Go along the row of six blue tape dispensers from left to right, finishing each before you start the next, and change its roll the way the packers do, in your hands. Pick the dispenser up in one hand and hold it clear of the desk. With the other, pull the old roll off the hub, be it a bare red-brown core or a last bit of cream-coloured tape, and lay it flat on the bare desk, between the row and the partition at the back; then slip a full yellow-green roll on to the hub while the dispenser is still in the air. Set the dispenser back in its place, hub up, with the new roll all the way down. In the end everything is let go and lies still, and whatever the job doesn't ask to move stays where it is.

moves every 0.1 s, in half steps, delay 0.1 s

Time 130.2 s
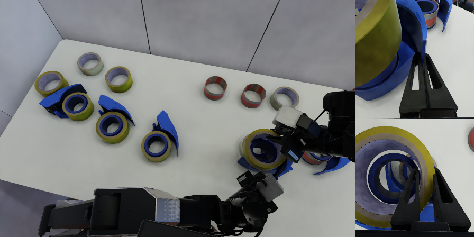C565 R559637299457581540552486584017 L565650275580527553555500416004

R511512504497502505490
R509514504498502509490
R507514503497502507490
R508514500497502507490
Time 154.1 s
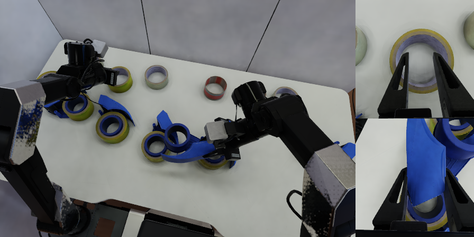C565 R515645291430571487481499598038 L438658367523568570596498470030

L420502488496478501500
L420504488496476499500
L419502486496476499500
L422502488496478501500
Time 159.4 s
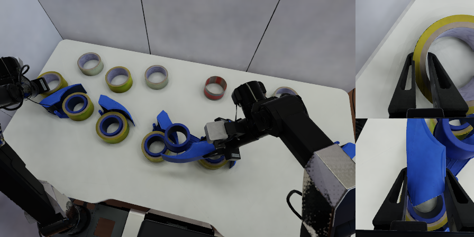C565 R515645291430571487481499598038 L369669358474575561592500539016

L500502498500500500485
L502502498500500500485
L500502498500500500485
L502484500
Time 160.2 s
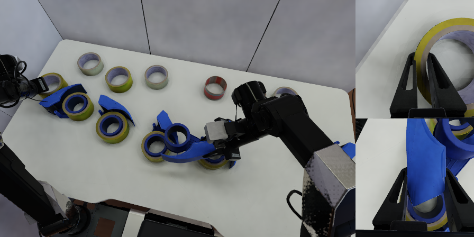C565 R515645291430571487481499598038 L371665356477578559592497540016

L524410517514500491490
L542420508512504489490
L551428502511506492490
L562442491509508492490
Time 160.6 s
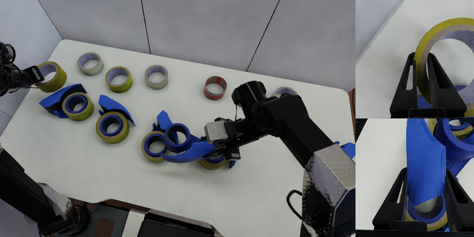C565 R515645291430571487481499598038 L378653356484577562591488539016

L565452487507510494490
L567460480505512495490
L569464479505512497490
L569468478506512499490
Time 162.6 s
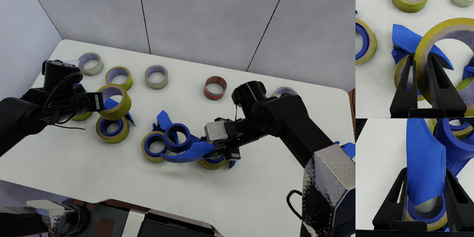C565 R515645291430571487481499598038 L442640327516578561599485493016

L575476476505516497490
L575476476505516497490
L575476476505516497490
L575474476505516497490
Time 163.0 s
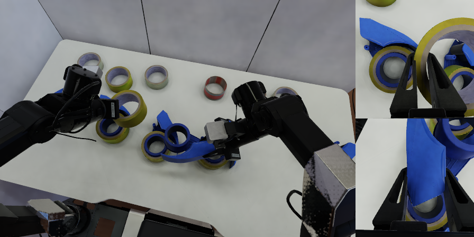C565 R515645291430571487481499598038 L456637322522577560597485483016

L575474476504516497490
L576476474503516495490
L576476474503516495490
L572478475504516497490
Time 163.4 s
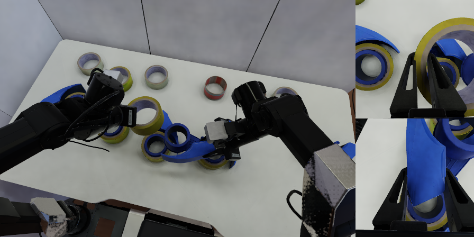C565 R515645291430571487481499598038 L469635316528578557595485474016

L567478478505514495490
L550482484505510495490
L540486488503508495490
L537488492503508495490
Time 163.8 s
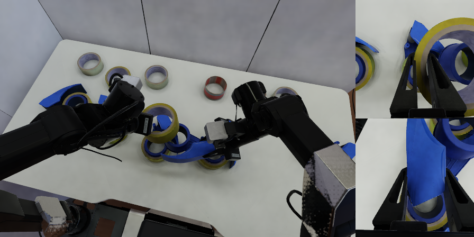C565 R515645291430571487481499598038 L478634312533577555593485466016

L535488493505508495490
L531488493505506495490
L526488497503504495490
L518486500503502495490
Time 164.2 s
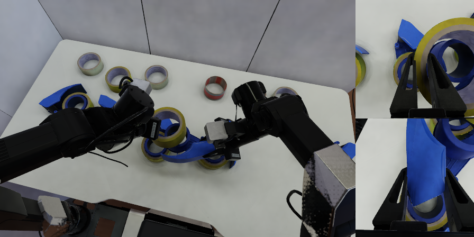C565 R515645291430571487481499598038 L483634310535577553591485462016

L515492501
L514496499503502495490
L514500497
L514502497
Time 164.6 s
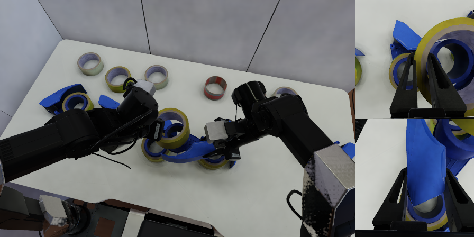C565 R515645291430571487481499598038 L485635309536577553591484461016

L512498500
L509492502
L507490503
L505488503
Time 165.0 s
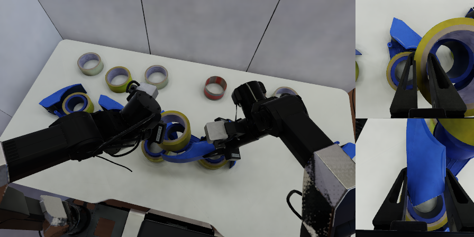C565 R515645291430571487481499598038 L486636309536577553591485461016

L505488503
L505488503
L505490503
L502492502
L502494502
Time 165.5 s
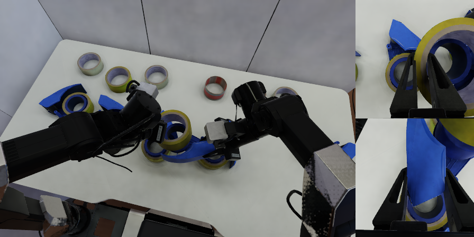C565 R515645291430571487481499598038 L486635309537576554590484461016

L500496500
hold
hold
hold
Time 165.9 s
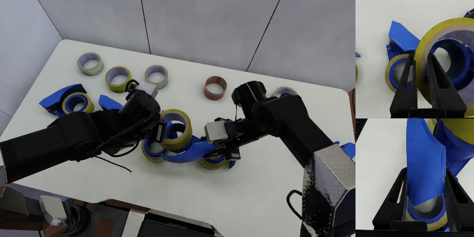C565 R515645291430571487481499598038 L486635309537575554590483461016

hold
L505502503
L509504506498500502490
L509512506
L507522503
L504524499
L504524497
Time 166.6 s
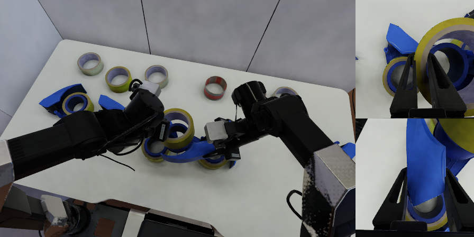C565 R515645291430571487481499598038 L488637310537576554590484461016

L502516498
L504514497
L505516497
L505516497
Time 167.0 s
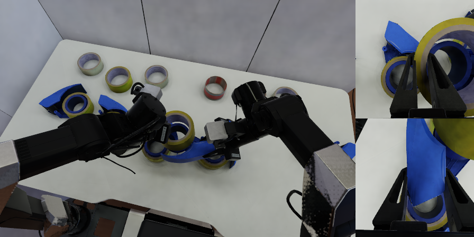C565 R515645291430571487481499598038 L489639309537575554590483461016

L502514498504500507490
L502514498507500515490
L503512495504502511490
L504510497499502506490
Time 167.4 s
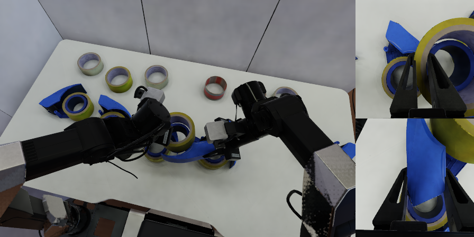C565 R515645291431571487481499598038 L489641309533576557591490461016

L500504500
hold
hold
hold
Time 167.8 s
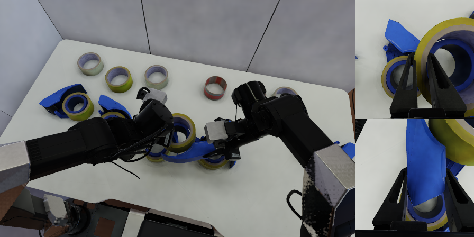C565 R515645291431571487481499598038 L489641309532576556591491460016

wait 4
L500504500505500505490
L502508500508500511490
L503510495508500511490
L501510496506500511490
L501506496504500507490
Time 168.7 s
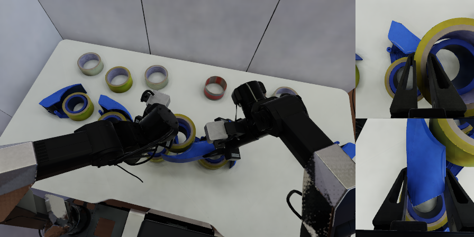C565 R515645291430571487481499598038 L489642309528575560592498461016

hold
L502500500500502500514
L500498500500500500508
L498500500500500500506
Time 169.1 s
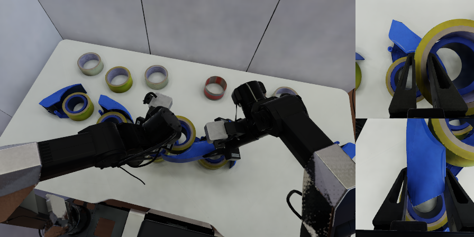C565 R516645291431571487481500598038 L490642309526575561592500460024

hold
hold
hold
L500482498500502500500
L500460498500504498500
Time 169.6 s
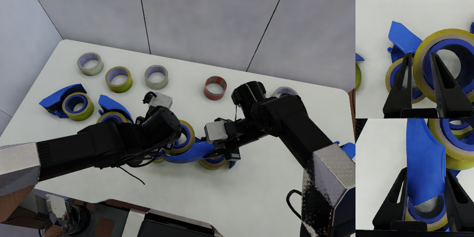C565 R515645291431571487481500598038 L489642309526575561592501460024

R508496498 L506450501501512494500
R516494497500500502490 L509452504502520491500
R541496491496504503490 L511472506503526493500
R565500489496510501490 L515484505503532493500
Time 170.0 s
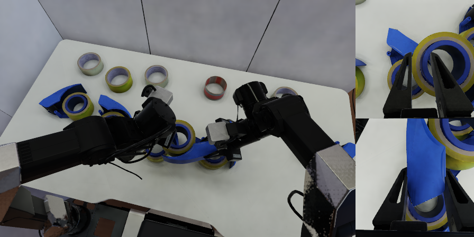C565 R517644290429570486479498598038 L491634308537574557585498447024

R579500488496514501490 L519488502503536493540
R582494489498514502490 L519488502503534493540
R582492491500514502490 L522486506505534493540
R584496491500516502490 L524488507505536495535
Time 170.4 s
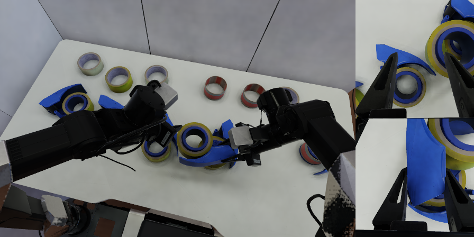C565 R529645288428569489484499599038 L496631308552571547570496428063

R583498489500518502490 L524490505504536497523
R583500489500518502490 L526490505504534497509
R583500489500516502490 L528490506503534495500
R582500489499518504490 L528490506503534495500
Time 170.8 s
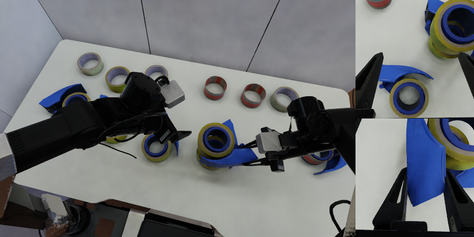C565 R546645286427568497493496600038 L502628307567567531545497411091

R582502489499518504490 L526492507505534495500
R583506489497518505490 L528492506505536495500
R583508489497518505490 L526494507504532497500
R583510489497518507490 L524496507502530498500
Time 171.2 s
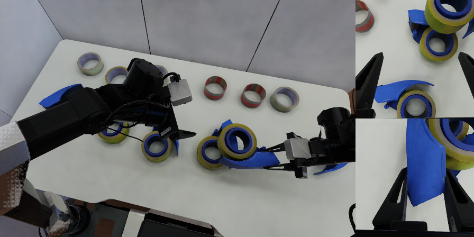C565 R560645284425566504500494600038 L507626307575564515520500402091

R580520490495518505490 L516498507502520498500
R580528492490518502490 L508498509500508498500
R562548502487516497490 L503500504
R542560508487514495490 L503500504
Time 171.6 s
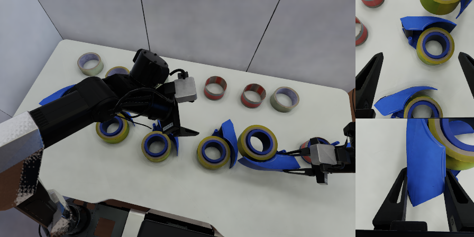C565 R573649283425566511509494599038 L509626308577563508511500401091

R522548506489508496490
R504540499489504496490
R496538501491502496490
R492536500493500497490
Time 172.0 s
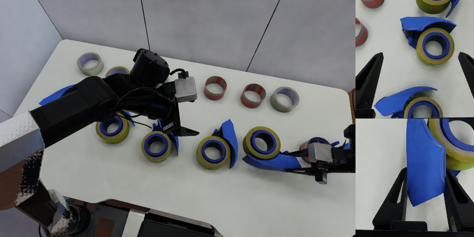C565 R576657285429569512514497599038 L510626308577564508511500401091

R489528498491498498490
R493524495494498499490
R495522495
R494520493494500501490
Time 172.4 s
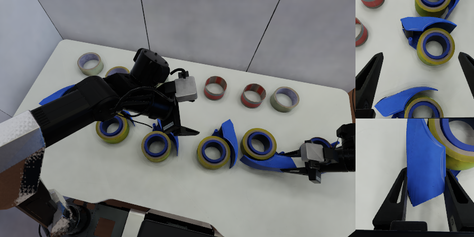C565 R575661286430570511513499599038 L510626308577563508511500401091

R495518495494502501490
R495516495
R497518495
R497514495
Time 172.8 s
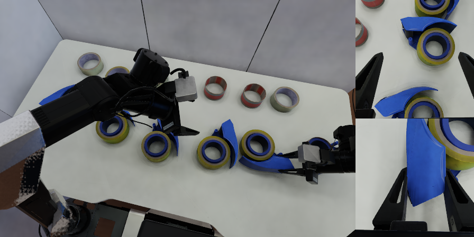C565 R575664286430570511514499599038 L510626308577563508511500401091

R497508495
R497504495496500501515
R497504495496498501515
R497504495496498501513
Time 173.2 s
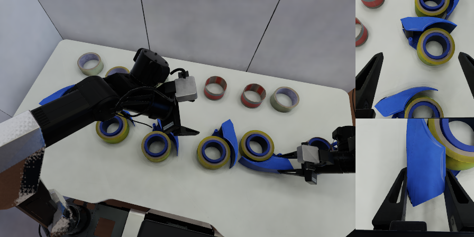C565 R575664286429570511514499599050 L510626308577563508511500401091

R499506494494500499500
R499506494
R499504496
hold
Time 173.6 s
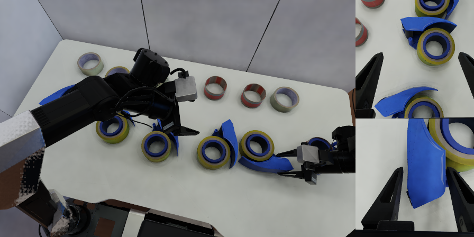C565 R574664285429570510514500599052 L510626308577563508511500401091

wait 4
R502478500
R504456501502502500500
R506450507506510499500
R506452507506518499500
R511464502505528497500
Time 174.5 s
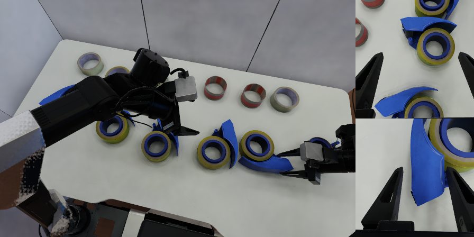C565 R574658285430570512519503598052 L510626308577563508511500401091

R515474501507534496500
R516480499509538496500
R518480498509538496500
R520482496509538496468
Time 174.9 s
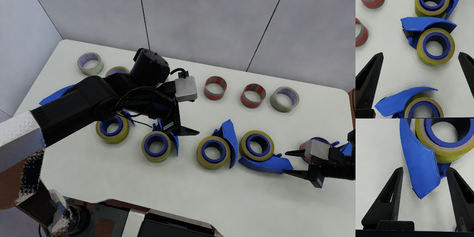C565 R577656286436571530544501590052 L510626308577563508511500401091

R522484496509538494468
R523486493507538494481
R523486495507538494500
R523486495507538494500
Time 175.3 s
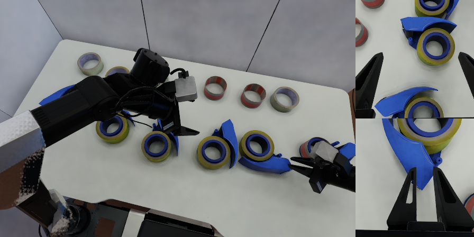C565 R581655285448571546566500575021 L510626308577563508511500401091

R522486496507538494500
R518486496507536494500
R515488495507534494500
R515490495507534496500
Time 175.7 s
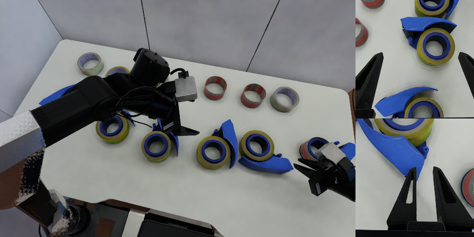C565 R585654285464572559584498554021 L510626308577563508511500401091

R514490497507536496500
R514490497507536494500
R511488496507534494500
R510490498505532497500
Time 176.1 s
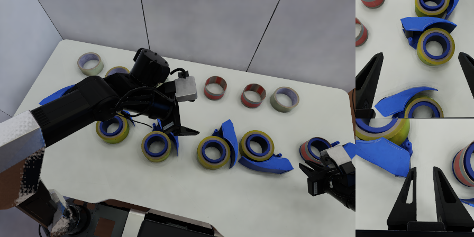C565 R589654284483571568596496528021 L510626308577563508511500401091

R510490498505532497500
R508492498505534497500
R508492498506534499500
R504494501506530499500
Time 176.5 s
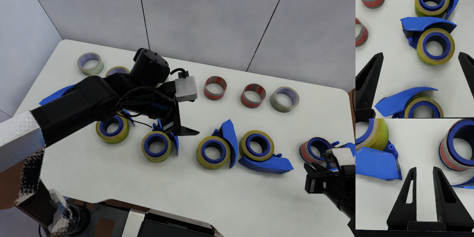C565 R593654284503570571600495501021 L510626308577563508511500401091

R506494501506532499500
R504498501504532499500
R504500501504530499500
R503500504504530499500
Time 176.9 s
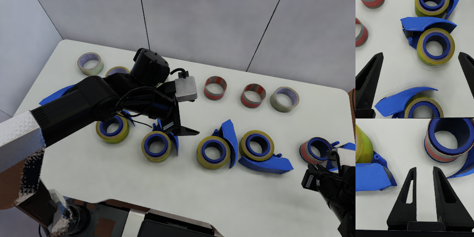C565 R596653284521569569597495475021 L510626308577563508511500401091

R505498503504532499500
R503500504504532501500
R503502504502532502500
R505502505502532500500
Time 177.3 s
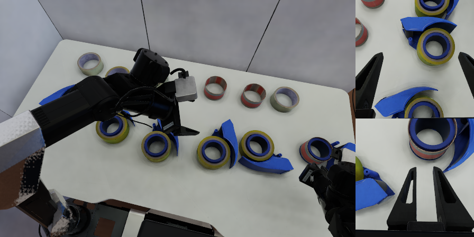C565 R599654283539567563586497449021 L510626308577563508511500401091

R505502505502530500500
R505504505502530500500
R509504504502532500500
R509504506502534500500
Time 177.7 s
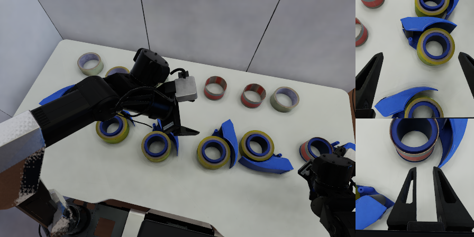C565 R602654282554565553571499429021 L510626308577563508511500401091

R511504506500534498500
R513506505500534498500
R513508505500534498500
R517508505500534498500
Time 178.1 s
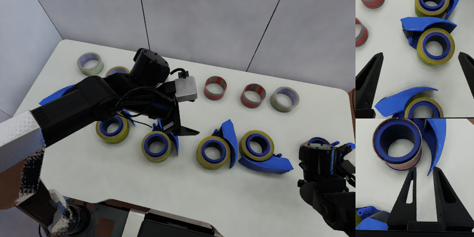C565 R605654281567564538549500413021 L510626308577563508511500401091

R519508504499532496500
R515506505498522498500
R513508503498518498500
R515504503502524498500
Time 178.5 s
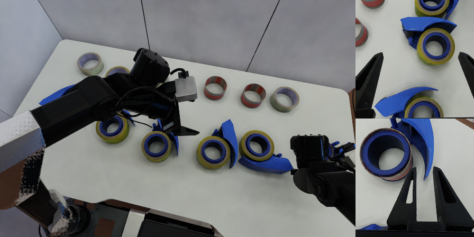C565 R607655282573563526533500406021 L510626308577563508511500401091

R517504503500524498500
R517506503500524498500
R518506500500526500500
R513504501498516500500
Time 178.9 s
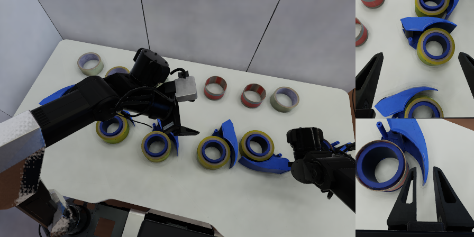C565 R610656281577562513516502401021 L510626308577563508511500401091

R509502504498506500500
R505500503
R504498501
hold
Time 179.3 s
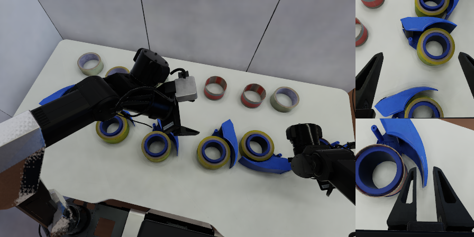C565 R611656281577562511514500401021 L510626308577563508511500401091

hold
hold
hold
hold
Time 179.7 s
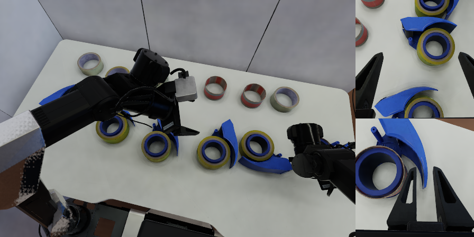C565 R611656281577562511513500401021 L510626308577563508511500401091

hold
R500510498
R499518496
R500526492
R500530492
R499534494
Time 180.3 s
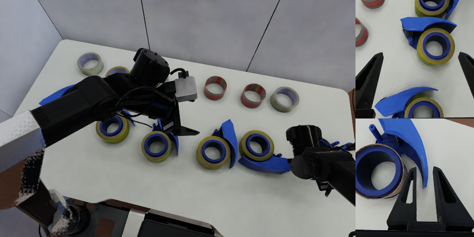C565 R611659281577562512513502401021 L510626308577563508511500401091

R495534497
R496534499
R498534498
R498532498
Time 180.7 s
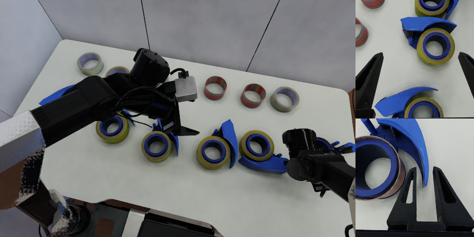C565 R611665281577562511513502401021 L510626308577563508511500401091

R497528496
R497520496
R497514496
R498508498
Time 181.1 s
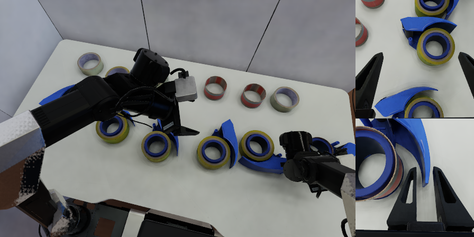C565 R611668281577562511513501401021 L510626308577563508511500401091

R498504498
R498502498
R498502498
R498502498500498498479
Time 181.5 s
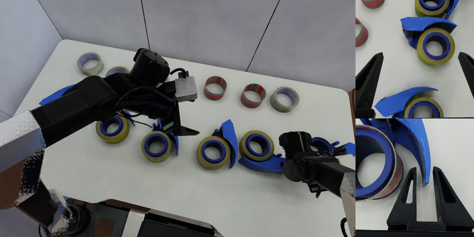C565 R611668281577562511513501401021 L510626308577563508511500401091

R498502498500498498479
R498502498500500500491
hold
hold
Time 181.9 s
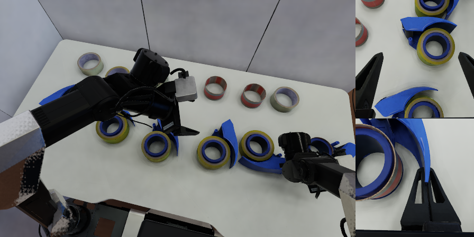C565 R611669281578562511513501401005 L510626308577563508511500401091

hold
R498482502500498500496
R496466503
R483452508502488500496
R473442516506478501496
R459438521507472503496
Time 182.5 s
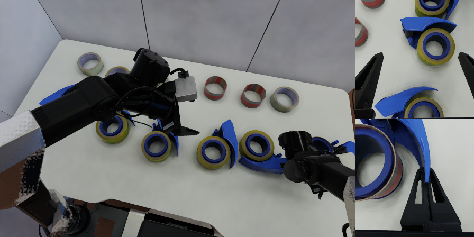C565 R608663281576563514521497402005 L510626308577563508511500401091

R449436521509470502496
R442440524509468502496
R436444526509466502496
R432452528509464502496
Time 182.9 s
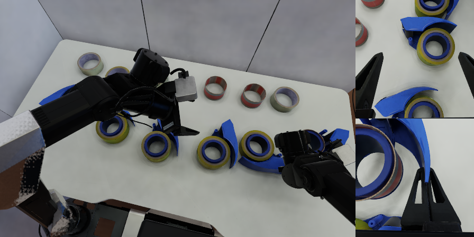C565 R599654284571564530540498408005 L510626308577563508511500401091

R428458529509462502496
R426470530508462500496
R424478528506462501496
R424486526504460501496
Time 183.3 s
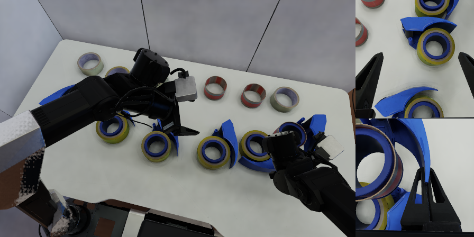C565 R586649289561563548562499421005 L510626308577563508511500401091

R424490526504460501496
R424494526505462503496
R422498526502462502496
R424498526504462501496
